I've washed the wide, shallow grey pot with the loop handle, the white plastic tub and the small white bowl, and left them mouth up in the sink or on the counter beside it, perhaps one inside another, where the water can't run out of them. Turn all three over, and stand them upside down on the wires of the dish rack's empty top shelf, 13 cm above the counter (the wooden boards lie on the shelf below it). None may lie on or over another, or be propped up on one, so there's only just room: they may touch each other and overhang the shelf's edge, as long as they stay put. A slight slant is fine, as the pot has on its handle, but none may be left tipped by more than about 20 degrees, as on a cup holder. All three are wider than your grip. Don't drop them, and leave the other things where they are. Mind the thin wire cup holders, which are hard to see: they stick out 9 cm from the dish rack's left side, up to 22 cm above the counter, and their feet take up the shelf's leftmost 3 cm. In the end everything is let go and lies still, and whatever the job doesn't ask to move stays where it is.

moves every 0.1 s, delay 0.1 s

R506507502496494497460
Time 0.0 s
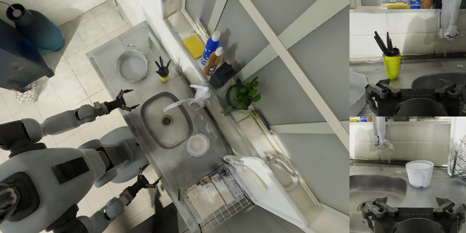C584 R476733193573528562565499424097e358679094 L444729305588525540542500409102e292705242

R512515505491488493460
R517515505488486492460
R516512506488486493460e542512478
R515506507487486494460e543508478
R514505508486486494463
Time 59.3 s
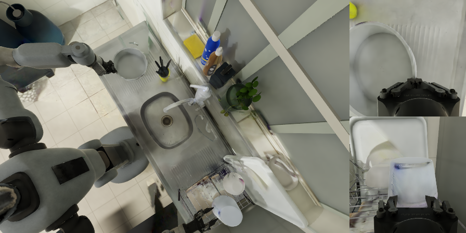C584 R561721134591518537538500408060e416675073 L406736347517598513423522440003e307643322

R508501499
R508501499
R508501499
R508501499
R507501499
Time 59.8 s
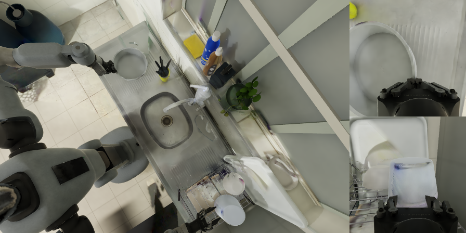C584 R565721135591518537538500408060e419675073 L406736347517598513423522440003e307643322

R505502499
R502502498
R501501498
R500501498
R500501497
R500501497
R500501498
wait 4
R487494498499499500500 L502504491500506499499
R473488497499498501500 L503507481501512497499
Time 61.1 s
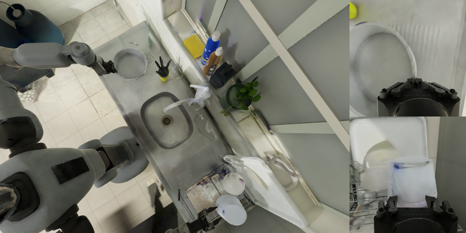C584 R563720133591519537538499407060e417674073 L407737346520597513420524444003e306644321

R472488501 L501509479500511498499
R475487512501496500500 L500509476500511498499
R475486523500494501500 L502509475502513497499
R479487522500495501500e490487496 L500509474501511498499
R485484526500495501500e499486495 L500507473501511497499
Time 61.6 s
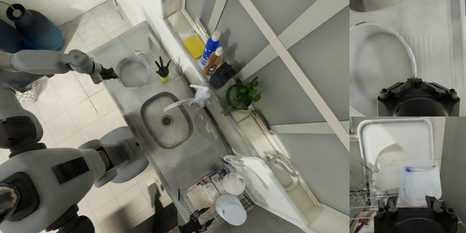C584 R551715139588521542543500410060e410670071 L408740335527596511412529462003e301645318

R489484531499494502500 L501505472502513496499
R493482531499494501500 L500505472501511497499
R498482531499494501500 L502504472501511497499
R502482533499494502500 L504503473502512497499
R503480532499494501500 L504503473501511497499
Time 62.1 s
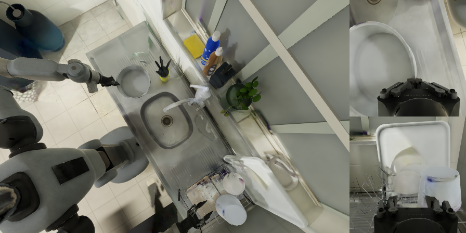C584 R550708152584526549550501413060e413665070 L409742325534594509408535480003e298645316

R505480532499494501500e525487498 L509502475502511497499
R507481533498494501500e530484499 L512502477503511497499
R507483533498494501500 L514502477502511497499
R506485533498494502500 L517502478502511496499
R506484535497494502500 L522501480503512496499
